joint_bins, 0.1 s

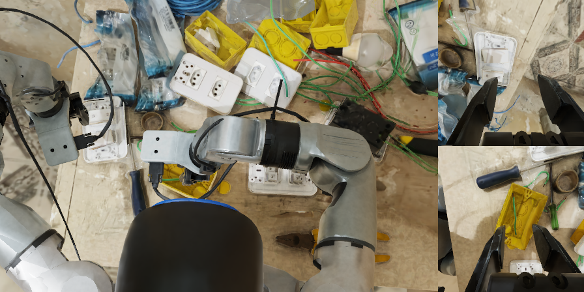R joints -83 -21 66 -5 67 75 11, 224 56 86, 0 33 -94, 100 -1 0, 35. L joints -100 70 -116 35 17 -66 -41, 280 260 93, -1 0 -100, -35 94 0, 50. Camera 17 -15 883, 30 2 -95, 7 -100 0

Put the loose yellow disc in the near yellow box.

128 128 128 128 129 128 128 109 128 128 128 128 128 128 128 155
